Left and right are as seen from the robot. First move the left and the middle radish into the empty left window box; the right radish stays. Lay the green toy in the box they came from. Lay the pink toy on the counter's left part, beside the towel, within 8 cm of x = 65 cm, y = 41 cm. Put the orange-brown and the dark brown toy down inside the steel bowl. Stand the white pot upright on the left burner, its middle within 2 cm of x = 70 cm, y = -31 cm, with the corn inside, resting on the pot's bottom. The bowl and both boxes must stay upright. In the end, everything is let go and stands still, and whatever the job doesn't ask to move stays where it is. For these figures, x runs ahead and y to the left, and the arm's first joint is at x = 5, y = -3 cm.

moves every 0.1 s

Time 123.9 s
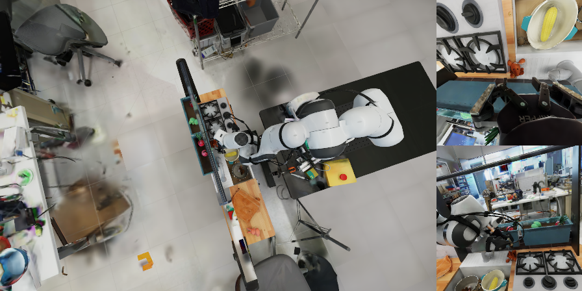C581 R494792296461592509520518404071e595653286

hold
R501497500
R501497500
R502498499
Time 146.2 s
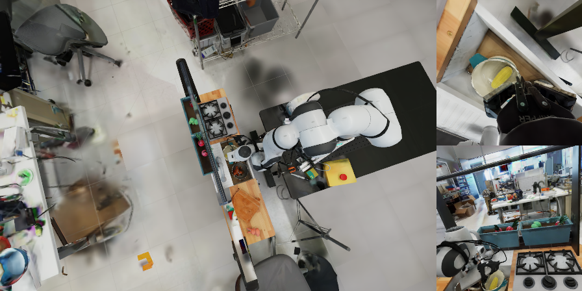C581 R537825276500600500585500447008e592663288

R501499500500500500493
R501499500500499500493
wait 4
R502483500
R502467500
R502449500
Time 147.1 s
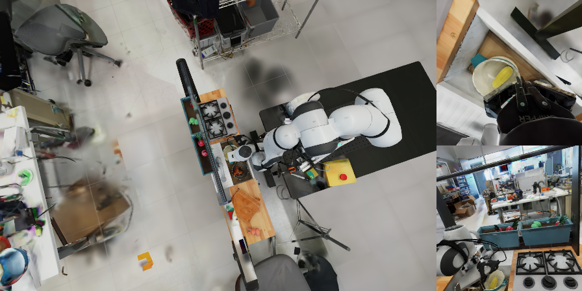C581 R537822276500600501585501447007e592660288

R502435500
R503426501
R504421501
R502418503500500499492
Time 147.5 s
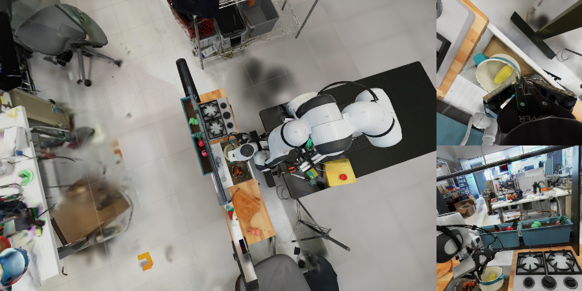C581 R537807276499600501585501447008e596647289

R500415505500500500491
R497423517500500499494
R496434529500500498494
R492455539500499497494
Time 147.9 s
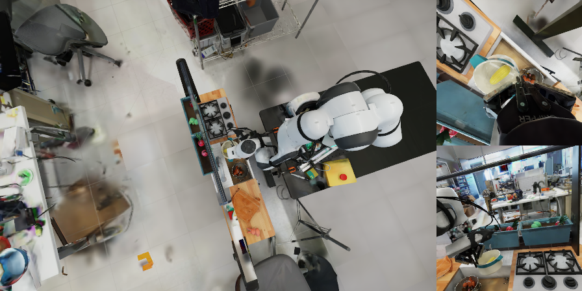C581 R532786279497600501585503447007e603632292

R487471546500499497494
R487484541499499497494
R484492540499499497494
R479495538
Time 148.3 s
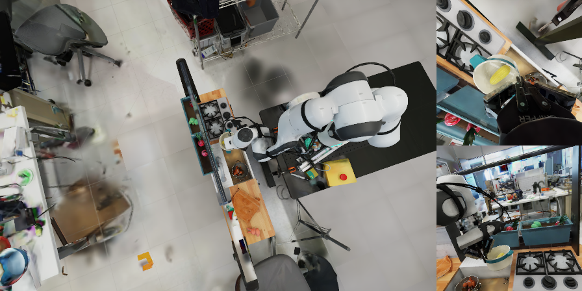C581 R529781292498600501584502447007e605629299

R478496532
R474498533
R471501535
R473503532
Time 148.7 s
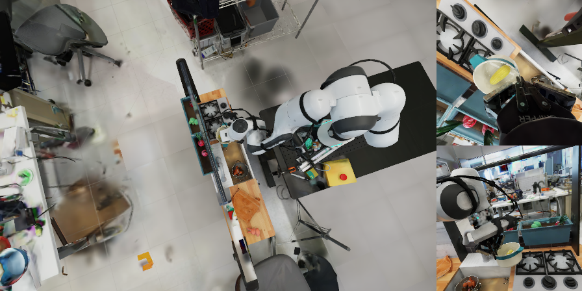C581 R523779302499600502585502447007e604630304

R471504535
R470504536
R473504531
R474508527
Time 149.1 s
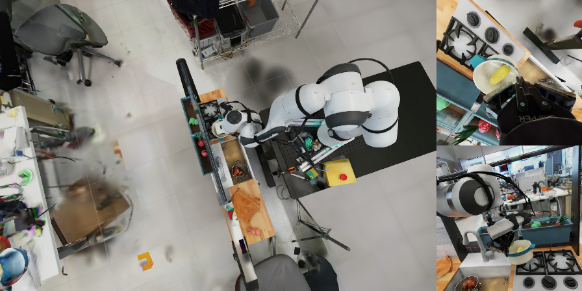C581 R517779312499600502585502447007e601633308

R476513523
R481512515
R483517511
R485518508
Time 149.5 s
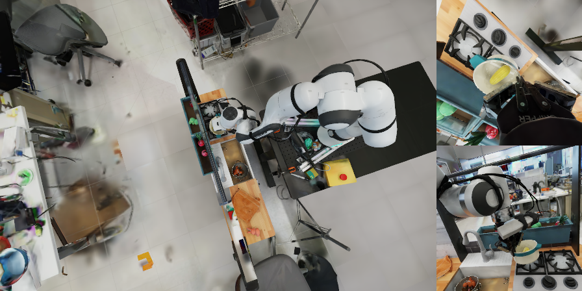C581 R513782317499600502585502447007e599638310

R486519506
R488515505
R489513504
R490512503
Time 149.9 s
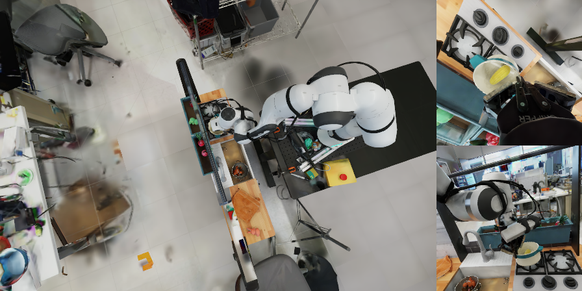C581 R511787318499600502585502447007e597642311

R491511503
R492511502
R492512502
R492512502
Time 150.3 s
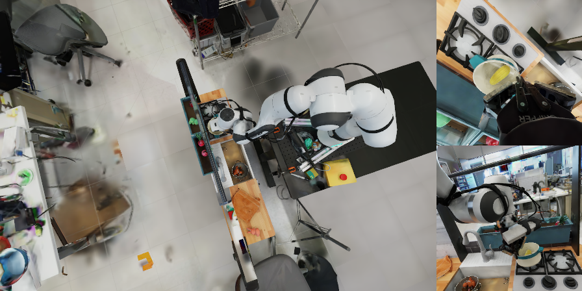C581 R510789318499600502585502447007e596644311

R493511502
R495510502
R496510502
R497509502
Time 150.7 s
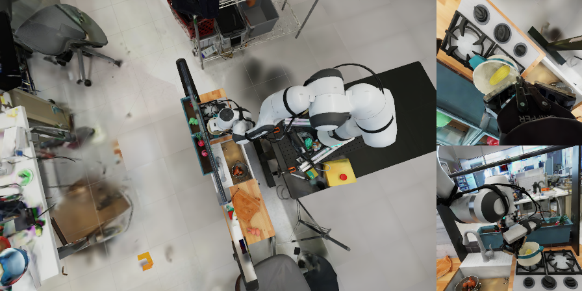C581 R509789318499600502585502447007e595645311

R498509502
R498509502
R498510502
R499509501
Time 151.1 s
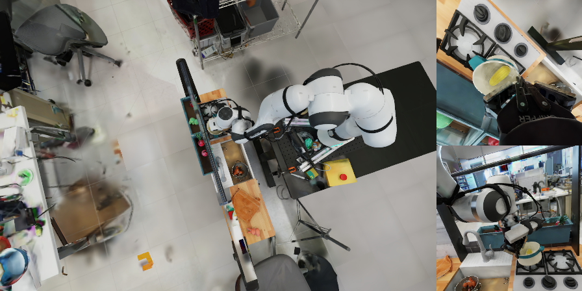C581 R508789319499600501585501447007e595645312

R500509500
R501508499
R501508498
R502508498
R502508498499500499524
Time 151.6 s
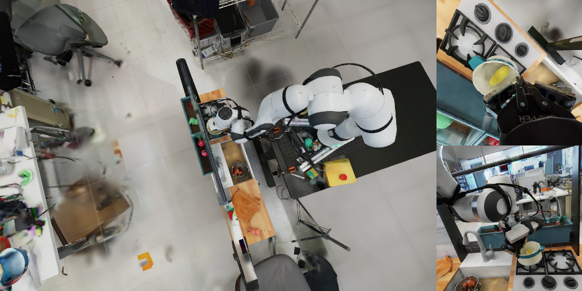C581 R508789319499600501585501447007e595646312

R502508498499500499524
R502508498499500499523
R499504499499500500513
R497499500
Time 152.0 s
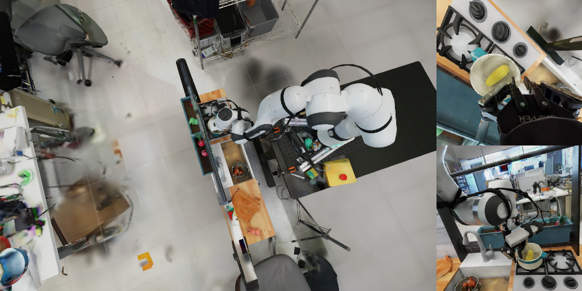C581 R509793318501600501585500447031e594648312

R496495501
R498494501
R500496501
R502497500
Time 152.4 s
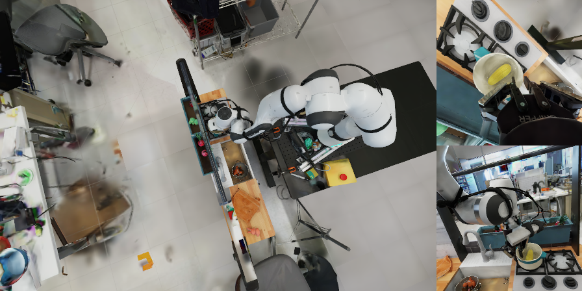C581 R508792319500600500585500447031e594648313

R502497499
R502497499
R502497500
R502484500
R503471500
R506457501
R511448501
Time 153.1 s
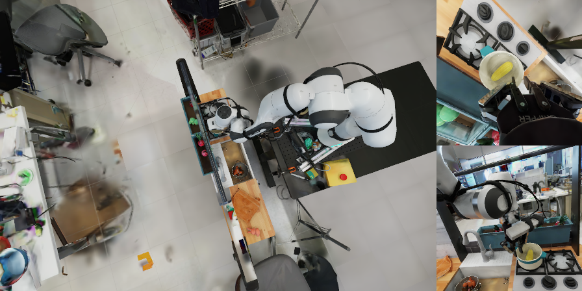C581 R506787319499600500585501447031e595645312

R520443503
R529442505
R540444507500500498540
R549447509500500498540
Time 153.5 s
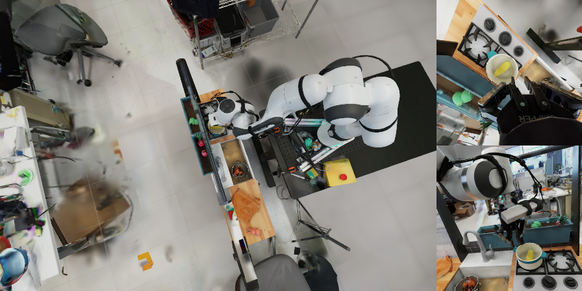C581 R510769320499600500585501448038e603632313

R542463507500500498540
R532478504500500498540
R521490500500500499538
R513498499500500499529
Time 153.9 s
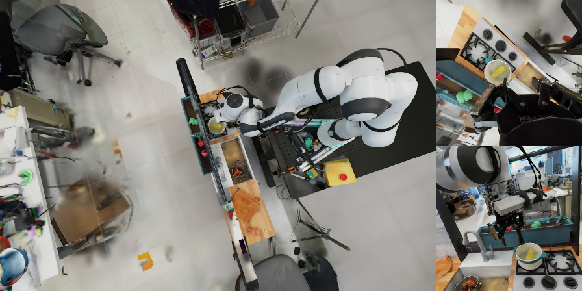C581 R517761322500600500585500448075e609623313

R508501499500500499520
R505501500500500500510
R503499500
R501498500
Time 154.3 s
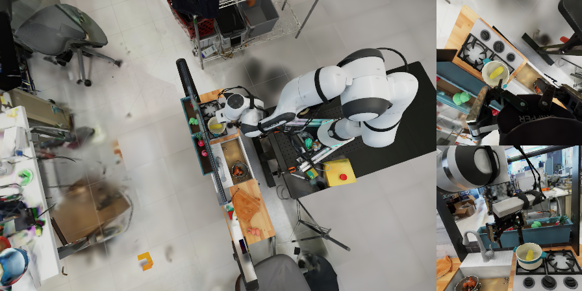C581 R519762322501600500585499448091e610623313

R500497500
R499498500
hold
hold
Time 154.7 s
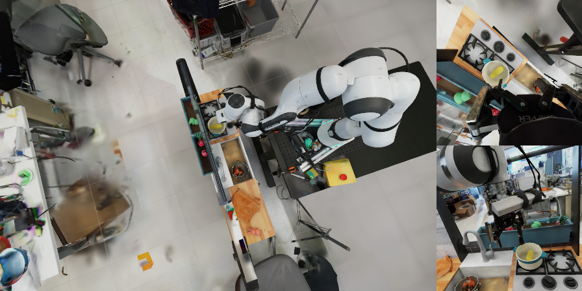C581 R519761322500600500585500448091e610622313

hold
hold
hold
hold
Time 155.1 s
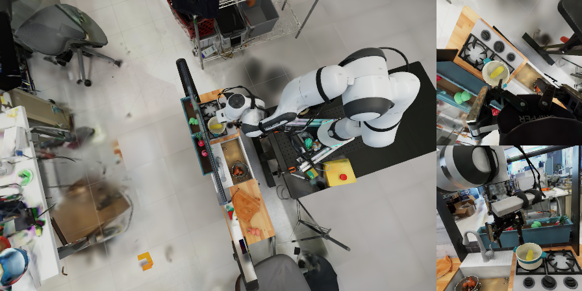C581 R519761322500600500585500448091e610622313

hold
hold
hold
hold
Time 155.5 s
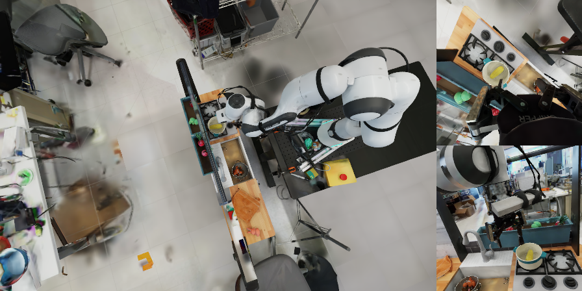C581 R519761322500600500585500448091e610622313

hold
hold
hold
hold
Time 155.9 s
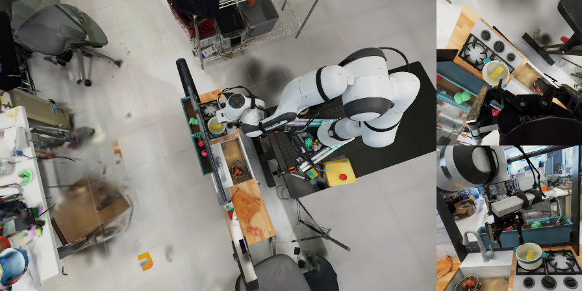C581 R519761322500600500585500448091e610622313

hold
hold
hold
hold
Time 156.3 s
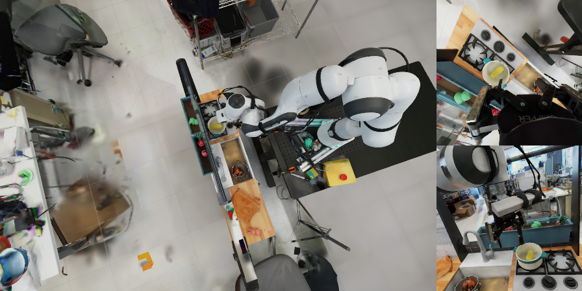C581 R519761322500600500585500448091e610622313

done
